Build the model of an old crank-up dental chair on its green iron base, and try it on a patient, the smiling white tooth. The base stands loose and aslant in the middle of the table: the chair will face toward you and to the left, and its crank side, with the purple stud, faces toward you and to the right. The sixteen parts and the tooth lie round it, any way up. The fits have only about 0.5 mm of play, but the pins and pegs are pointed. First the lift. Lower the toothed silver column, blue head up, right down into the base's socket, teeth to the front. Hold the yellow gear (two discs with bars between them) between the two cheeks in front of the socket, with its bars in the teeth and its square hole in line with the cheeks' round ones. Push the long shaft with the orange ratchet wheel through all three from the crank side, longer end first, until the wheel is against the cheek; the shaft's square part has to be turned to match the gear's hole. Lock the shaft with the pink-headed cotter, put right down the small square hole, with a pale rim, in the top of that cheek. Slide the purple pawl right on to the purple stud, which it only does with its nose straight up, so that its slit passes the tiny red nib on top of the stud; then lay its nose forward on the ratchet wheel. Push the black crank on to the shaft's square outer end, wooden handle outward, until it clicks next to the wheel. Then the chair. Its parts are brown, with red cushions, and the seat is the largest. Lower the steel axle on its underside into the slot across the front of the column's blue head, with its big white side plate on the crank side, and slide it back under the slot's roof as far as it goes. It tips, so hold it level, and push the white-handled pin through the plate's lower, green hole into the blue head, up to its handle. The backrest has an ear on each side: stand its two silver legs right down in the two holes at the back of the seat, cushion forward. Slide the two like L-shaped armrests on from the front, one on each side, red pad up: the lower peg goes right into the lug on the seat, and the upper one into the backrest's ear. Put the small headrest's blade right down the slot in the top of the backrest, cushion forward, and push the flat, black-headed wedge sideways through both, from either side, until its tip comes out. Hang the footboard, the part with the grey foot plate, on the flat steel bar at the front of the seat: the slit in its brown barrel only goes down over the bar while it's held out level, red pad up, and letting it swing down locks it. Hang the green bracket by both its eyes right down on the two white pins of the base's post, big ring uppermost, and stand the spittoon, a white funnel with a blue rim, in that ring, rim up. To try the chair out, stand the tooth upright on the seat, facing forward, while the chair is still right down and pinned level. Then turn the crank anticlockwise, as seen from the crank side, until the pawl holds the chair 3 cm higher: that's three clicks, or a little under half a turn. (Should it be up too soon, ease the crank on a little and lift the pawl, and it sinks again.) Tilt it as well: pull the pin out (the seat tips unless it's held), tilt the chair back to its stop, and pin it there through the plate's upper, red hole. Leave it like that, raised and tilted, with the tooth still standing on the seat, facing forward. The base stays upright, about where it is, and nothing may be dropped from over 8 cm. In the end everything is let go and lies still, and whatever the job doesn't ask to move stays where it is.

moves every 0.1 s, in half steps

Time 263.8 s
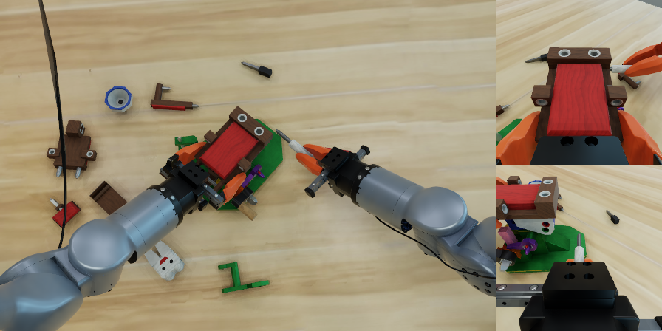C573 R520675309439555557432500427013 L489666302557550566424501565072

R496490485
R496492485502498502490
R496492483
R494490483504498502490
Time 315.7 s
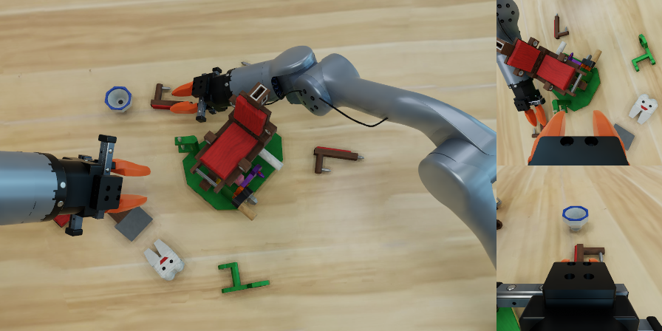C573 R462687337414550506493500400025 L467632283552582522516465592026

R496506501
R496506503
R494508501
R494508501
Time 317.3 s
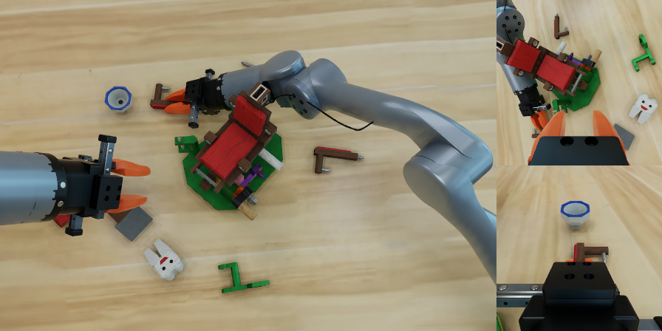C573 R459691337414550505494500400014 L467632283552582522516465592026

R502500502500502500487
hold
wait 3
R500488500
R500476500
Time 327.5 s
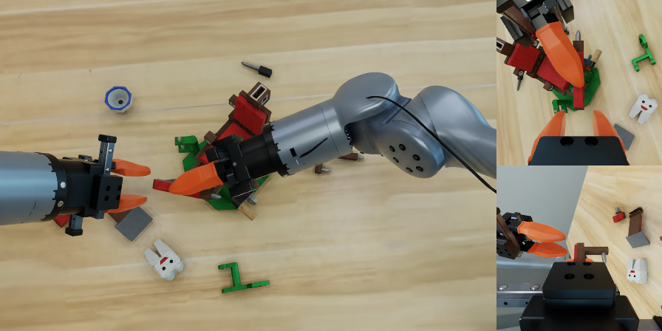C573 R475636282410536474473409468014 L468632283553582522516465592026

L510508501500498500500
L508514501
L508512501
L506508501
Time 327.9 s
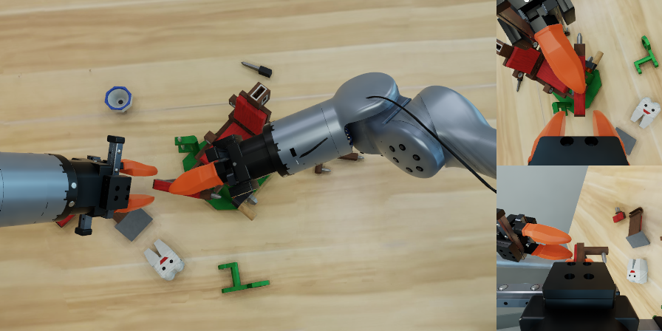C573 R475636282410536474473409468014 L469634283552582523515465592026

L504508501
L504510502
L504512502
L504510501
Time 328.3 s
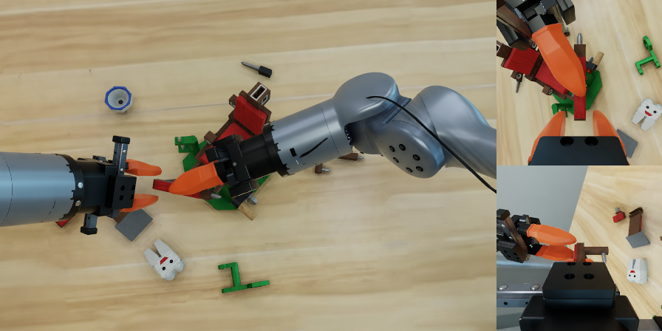C573 R475636282410536474473409468014 L470635284552582523515465592026

L504510501
L504508501
L504508501
L504510502
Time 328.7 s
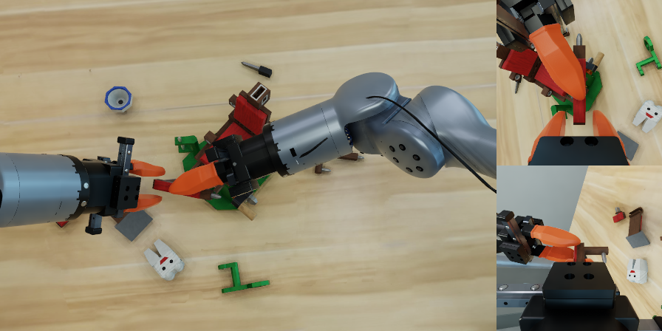C573 R475636282410536474473409468014 L471636284552582523516465592026

L504512502
L504510502
L506510501
L504508501
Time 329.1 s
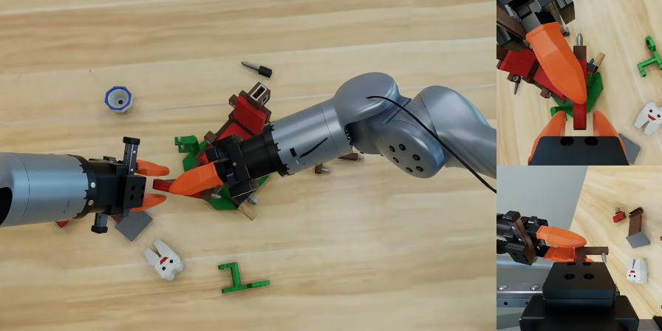C573 R475636282410536474473409468014 L472638285552582523515465592026

L500504500500500500474
L500502500500498500474
L500502500500498500488
L500502500500500500489
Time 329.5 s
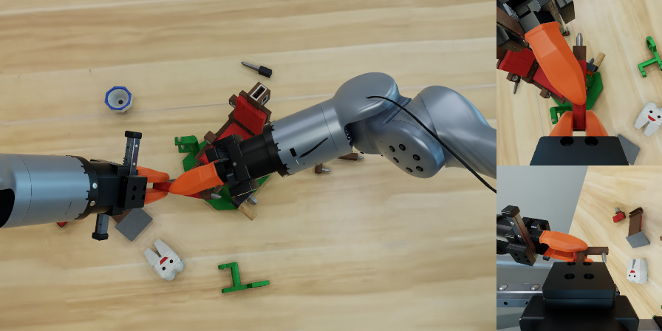C573 R475636282410536474473409468014 L472638285552582523515465592011

L500502500500500502489
hold
hold
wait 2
R500500500500500500514
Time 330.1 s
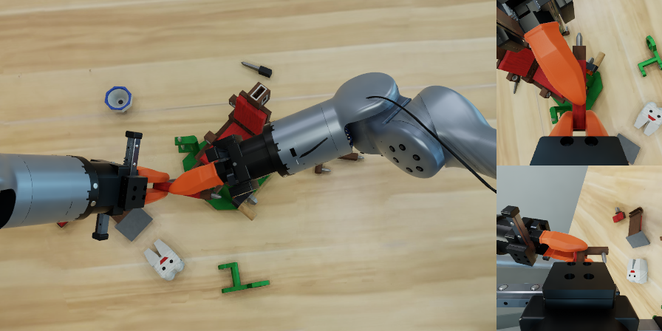C573 R475636282410536474473409468015 L472638285552582523515465592011

R500500502500500500513
R511496505500500500510
R523494507
R529492512
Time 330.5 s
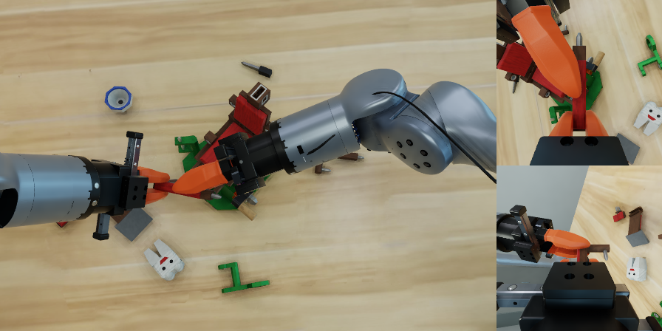C573 R478635282410536474473409468026 L472639285551583523515465592011

R517496508
R519498510502502498500
R525498511506500499500
R529494514506500499500
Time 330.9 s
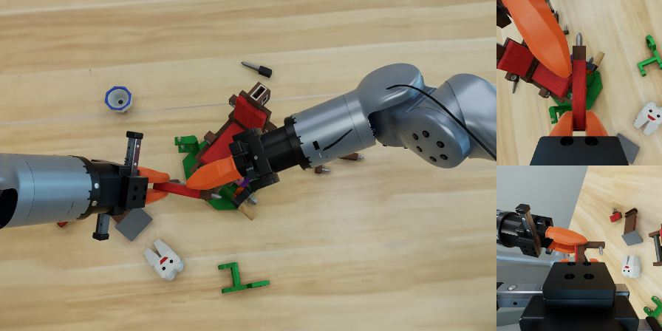C573 R482634283411537474473410466026 L472639285552583523515465592011

R523496511
R523502513510500499506
R525510513516500498506
R526512515516500498500
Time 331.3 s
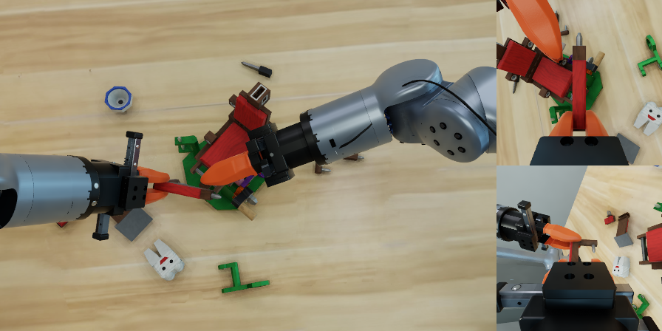C573 R486634285411540477473414458031 L472639285552583523515465592011

R527512513514500498500
R527514513512500498500 L500498500
R527514513510500497500 L498498500498498500490
R527516513511500495500 L498500500498496500490
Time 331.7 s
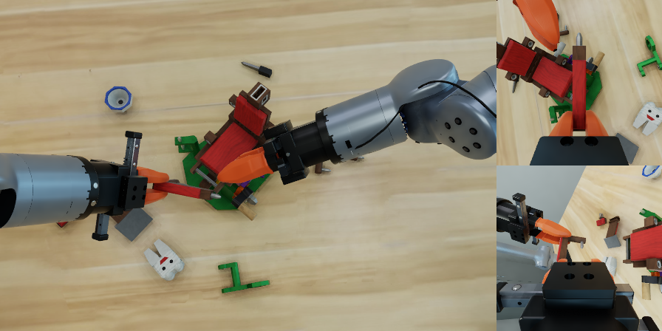C573 R491637287412543480472418449031 L472638285551583523514465593011

R527516513511500495500 L500500502498496500490
R527516513510500497500 L500500500498496500490
R527516513510500497500 L498500500496496499490
R527516513508500497500 L498500500496496501490
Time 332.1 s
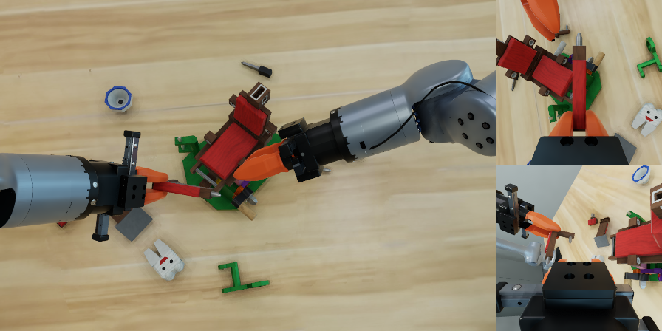C573 R496640290413546482471423443031 L472638285551583523512467594011

R527518513508502497500 L499502504496494501490
R527518513506502497500 L502504502496492499490
R525516513506500497500 L500504502496492501490
R527518513506500497500 L498504502496494501490
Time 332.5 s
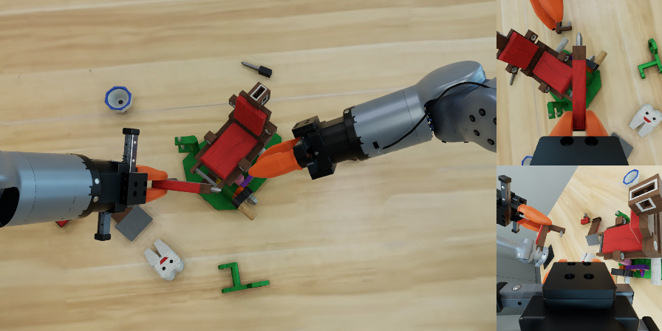C573 R501643292414549485470427438031 L472638285549584524508469595011

R527520513506500497500 L500502502494494499490
R527520513506502497500 L500504502494492501490
R527520513506502497500 L499504504496492501490
R525518513506500497500 L502504502496494501490
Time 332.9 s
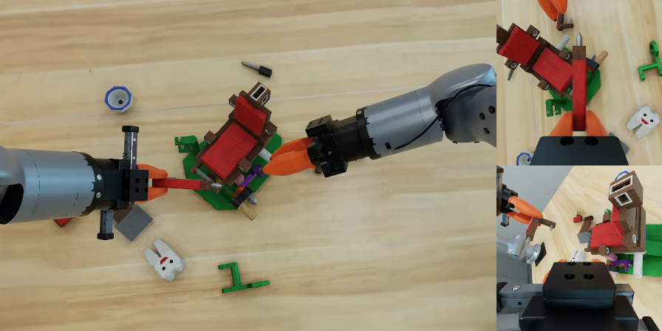C573 R506646294415551487469431434031 L472639286548585523503472596011

R525518513506500497500 L502504502494494501490
R525520513506500497500 L502504502494492501490
R527522511504500497500 L501506504496490501490
R527524513504502497500 L501506504496492501490
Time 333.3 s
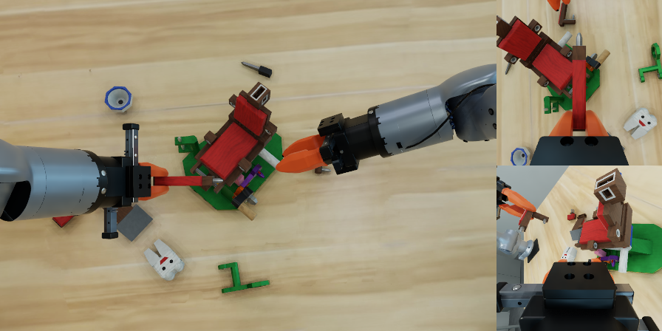C573 R510649296416553489469435430031 L472639286546586523498475597011

R525524513505502495500 L501506504494492499490
R525522511505500495500 L499506504494490499490
R525520511504500497500 L499504504494492501490
R525520513506500497500 L501504504494492501490
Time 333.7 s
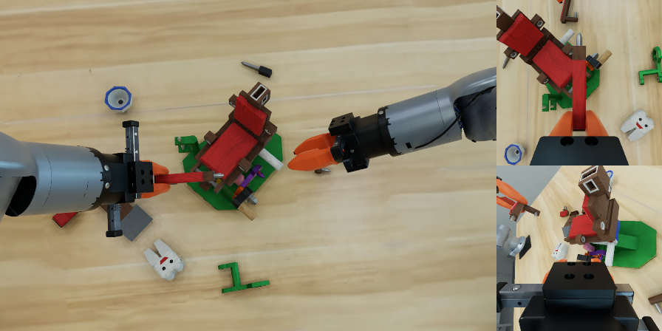C573 R514653298417555491468440427031 L472640287545586523492478597011

R525522513506500497500 L501506506496490501490
R525524511504500497500 L501508506496492501490
R525524511504500497500 L501508504494492501490
R525524511504500497500 L501508504494490501490
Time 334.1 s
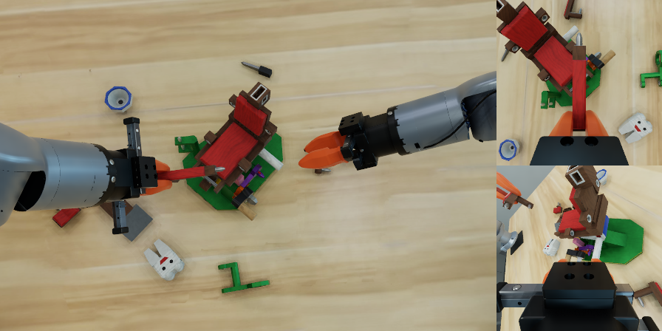C573 R519656300418557493468444424031 L472641288543587523486481597011

R525524511506500497500 L501506506496492501490
R527522511507500495500 L501508504496492501490
R525522511505500495500 L501508504494490501490
R523522511504500497500 L503506504494492501490
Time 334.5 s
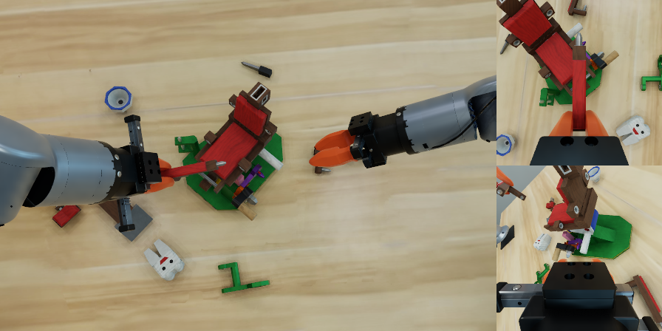C573 R523660302419559495467449421031 L472642289541588523480484597011

R525524511506500497500 L503508506496492501490
R525524511508498497500 L501510506496490501490
R525524511506498497500 L501508506496490501490
R525524511507498495500 L503508508496490501490
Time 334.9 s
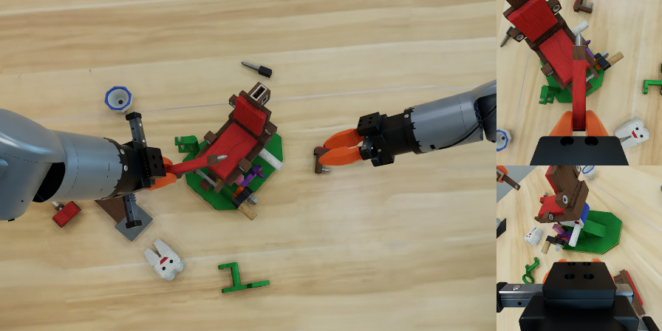C573 R527664305421561497468455417031 L473643290539589523474487596011

R525524511507498495500 L503508506494492501490
R523524511506498497500 L501508506494492501490
R523524509508498497500 L501508506496490501490
R521520509506500497500 L501508506496492501490
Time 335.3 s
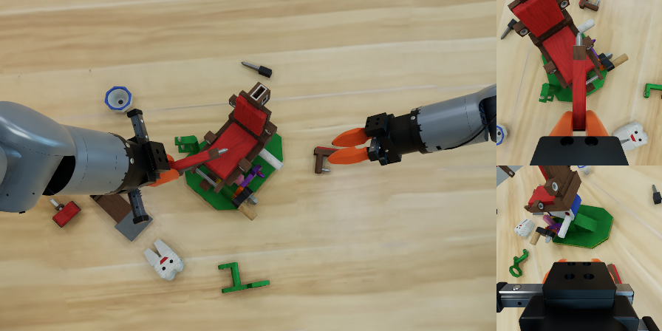C573 R531668307422563500469461414031 L473644291537590523468489594011

R519520508507498495500 L503510506494490501490
R521524511511496495500 L503512508494488501490
R523524509511496495500 L503512508494488501490
R523526509511496495500 L503512508494486501490
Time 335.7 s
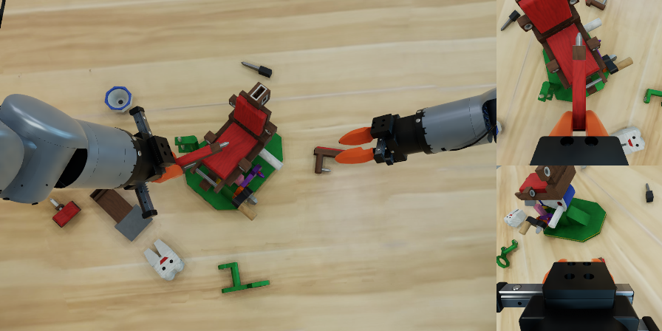C573 R535671309424565502471469410031 L474646293535591522460493592011

R523524511511496495500 L505512509494486501490
R517520506507496495500 L503510506496492501490
R515520506509496495500 L503510508496490501490
R517522508513494496500 L503512510494484503490
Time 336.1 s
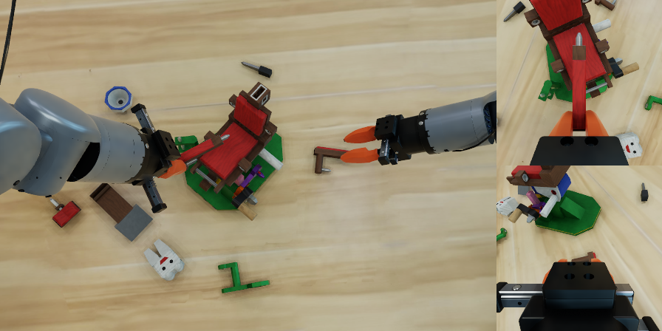C573 R538675310426567505474478406031 L474648295532592522453495588011

R517522506513492496500 L505514511494484503490
R515520506511494495500 L505514509494486501490
R513518506509496495500 L503512506496488501490
R512518503509494495500 L503512508496486501490
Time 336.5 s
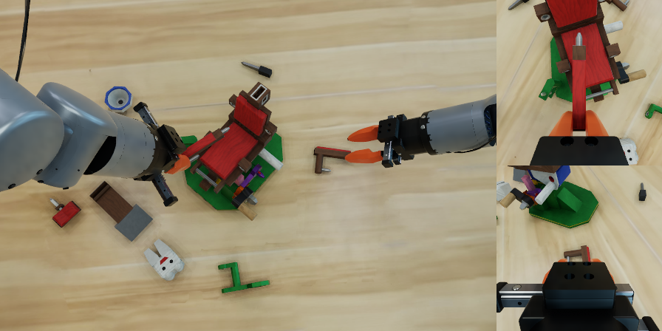C573 R540678312427568507479487403031 L475650296529593522444498583011

R510518503511494495500 L505512509494486501490
R509516505509494495500 L503512508494486503490
R510514503507494495500 L503512508496486503490
R510514503508496497500 L505510507496488501490
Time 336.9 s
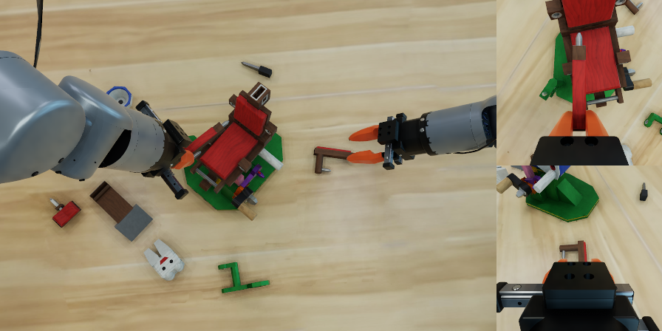C573 R541680313429570508483495402031 L476652298525594522436500577011

R508510503506498499500 L503508504496494501490
R506512501502498498500 L501506504498494502490
R504512502 L501508504498490502490
R504514502502498496500 L503508504496490501490
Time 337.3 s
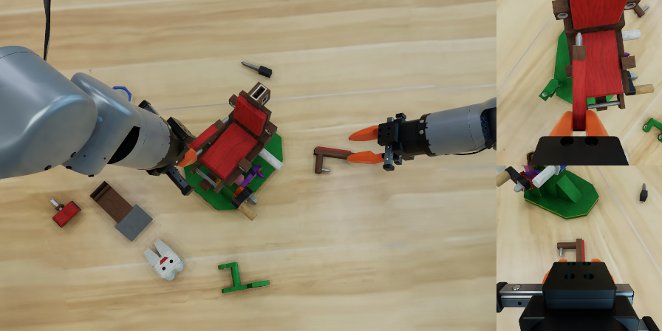C573 R542682313429570509485498401031 L476653299523595521432501573011

R504514501504496497500 L501508504496490501490
R500514498 L501508506496488501490
R500512498502498498500 L501508504496490501490
R502508498 L503508504498492502490
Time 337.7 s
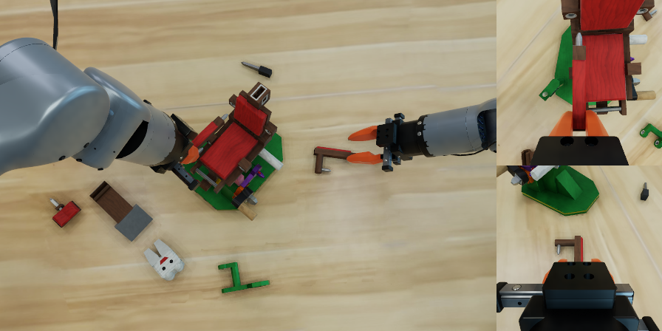C573 R542683314430571510486501401031 L477654300521595521426502568011

R502506498 L503508504498492502490
R502506498 L503510504498494502490
R502504498 L503510506498494502490
R502504498 L502506502
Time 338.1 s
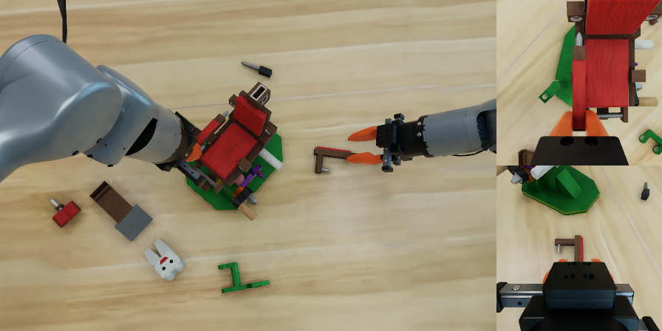C573 R542684314430571510487501401031 L478655301520596521424502565011

hold
hold
hold
hold
L503502504498498502490
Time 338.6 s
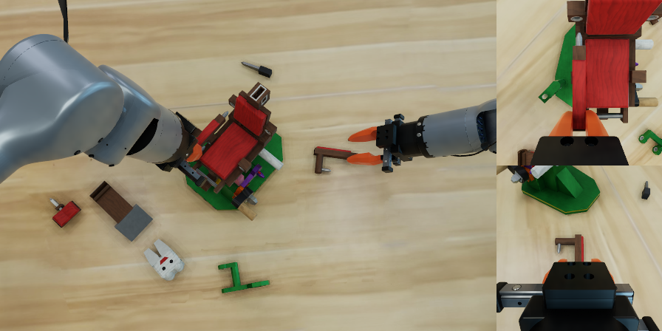C573 R542684313430571510487501401031 L478655301519596520423502564011

L505500509
L505502509
L505502507
L505500507
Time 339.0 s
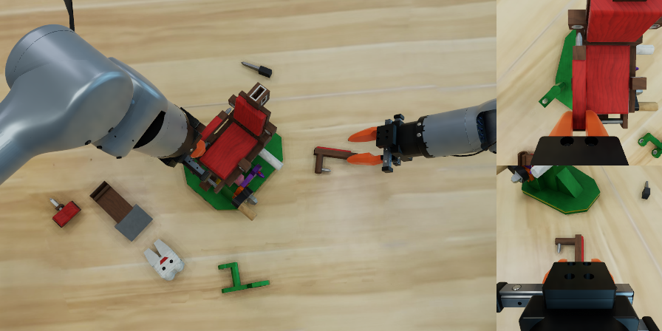C573 R542684313430571510487501401031 L479655303519596520423502564011

L505500509
L505502509
L505502507
L505500507
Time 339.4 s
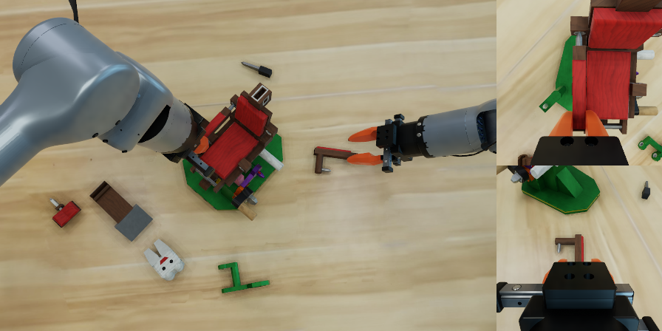C573 R542684313430571510487501401031 L480655304519596520423502564011

L505500507
L505502507
L505502507
L507502507
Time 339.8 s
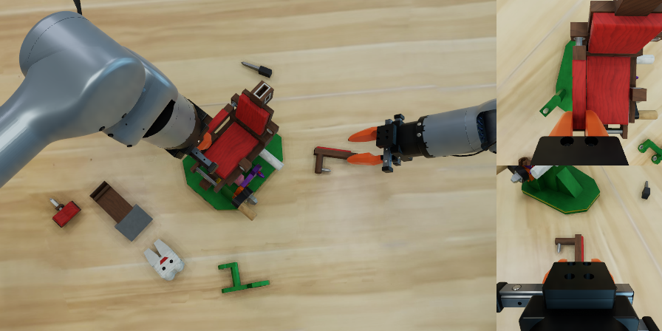C573 R542684313430571510487501401031 L481655305519596520423502564011

L507500509
L507500509
L505502507
hold
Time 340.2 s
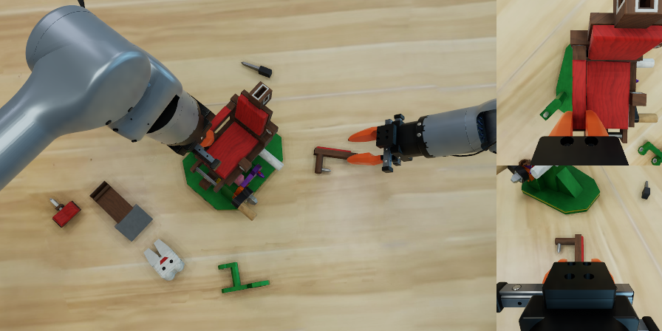C573 R542684313430571510487501401031 L482655306519596520423502564011

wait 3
L500500500500500500514
L500498500500500500513
R498506500 L498492498500500500510
R494510501 L496486498
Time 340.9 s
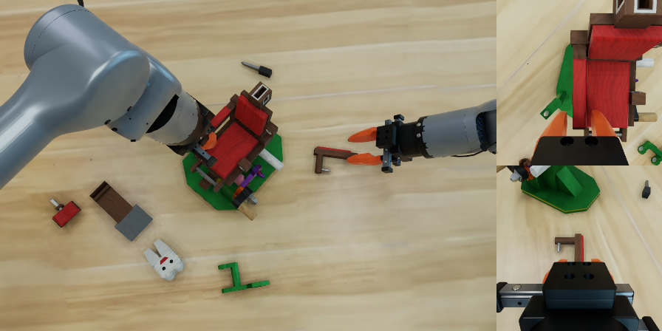C573 R542685314430571510487501401031 L481654306518596520423502564023

R492510501 L498482498
R492510499 L498484498
R494508499 L498490498
R494506499 L498490498
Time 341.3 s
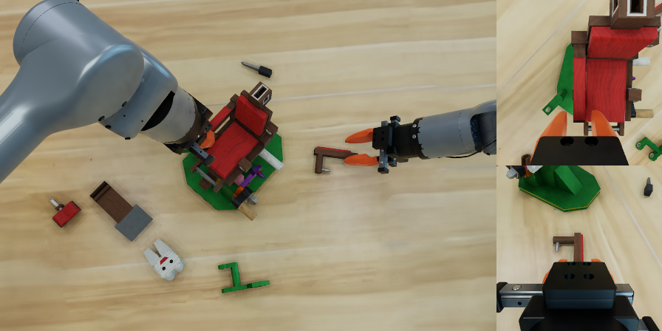C573 R541687314430571510487501401031 L481652306519596520423502564023

R492506499 L498488498
R492506499 L498490498
R494506499 L498490498
R494506499 L498490498
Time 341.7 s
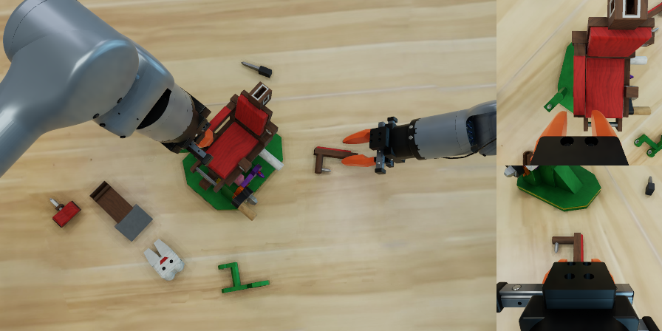C573 R540688314430571510487501401031 L481649305519596520423502564023

R494506499 L498490498
R494506499 L498492498
R494506499 L500496500
R492506499
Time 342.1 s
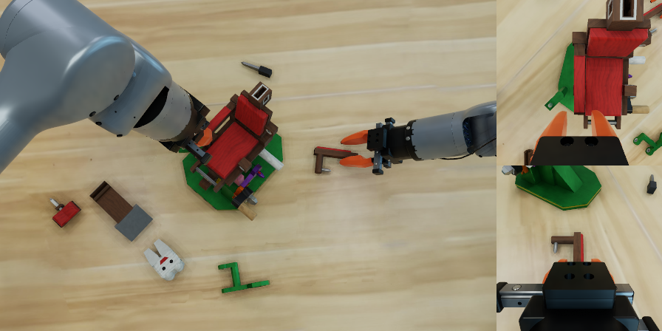C573 R540689314430571510486501401031 L481648305519596520423502564023

R492508499
R492508499
R494508499
R494504499
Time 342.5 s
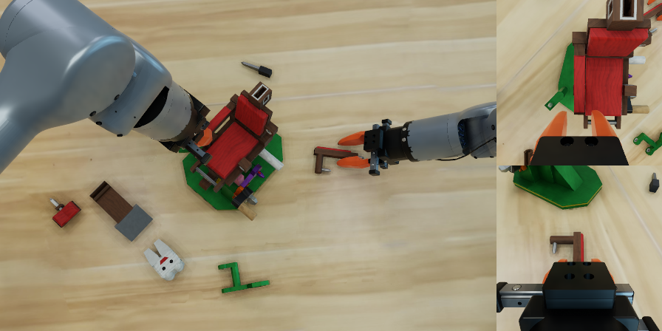C573 R539691314430571510487501401031 L480648305519596520423502564023

R496502498500500500469
R496500498500500500469
R498500500500500500484
R498500500500500500487
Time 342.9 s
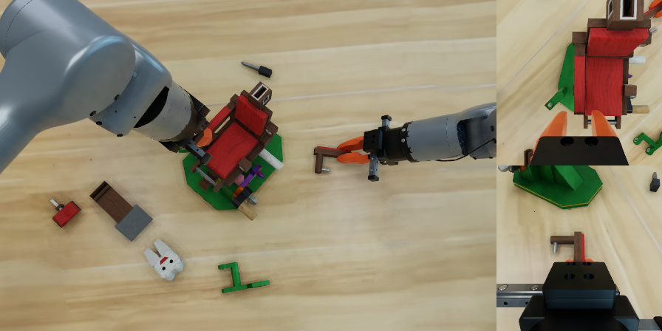C573 R539691314430571510486501401014 L480648305519596520423502564023

R498500500500500500487
R498500500500500500487
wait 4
R500488500 L501492494501502496500
R500476500 L500482486499504494500
R499466504 L498476484499504492500
R499478504 L497486494
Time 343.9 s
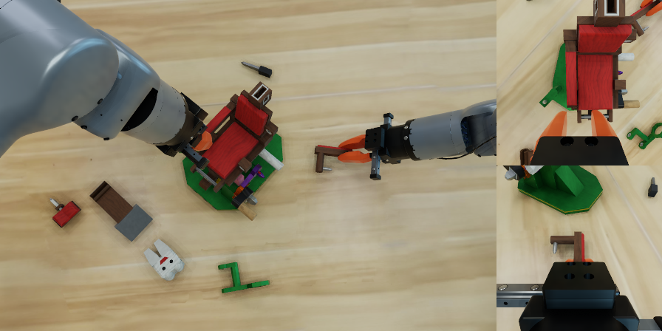C573 R539687313430571510486500401014 L481646303523596519425505566023

R498484502506498503490 L497486490501504494500
R496486499508498503490 L501484480501506492500
R496484498510498503490 L499478478501504492500
R497484496509496505490 L501478478499506492500
